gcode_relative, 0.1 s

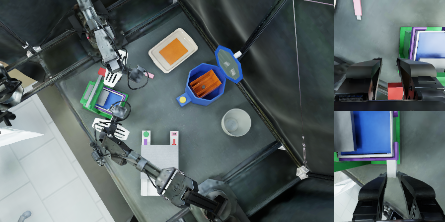R -177 79 86, 15 43 -89, 54 -79 -29, 19. L -40 220 168, -1 -1 -100, -82 -57 2, 24. Camera -63 -163 1283, 10 12 -99, 83 -56 1

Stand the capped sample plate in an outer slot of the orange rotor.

T1 G91 G1 X4.7 Y-6.6 Z-0.4 A-0.6 B-0.3 C-0.2 S13.1
T2 G91 G1 X0.0 Y0.0 Z0.0 A0.0 B0.0 C0.0 S24.0
